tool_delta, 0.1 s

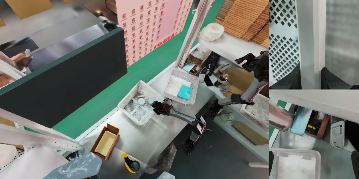R 860 762 699, 16 38 91, 84 43 -33, 87. L 186 1140 441, -5 85 53, 70 41 -59, 16. Camera 1260, -1 86 51, 100 1 0

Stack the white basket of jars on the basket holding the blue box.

R500500500500500500500 L501507498501517497522
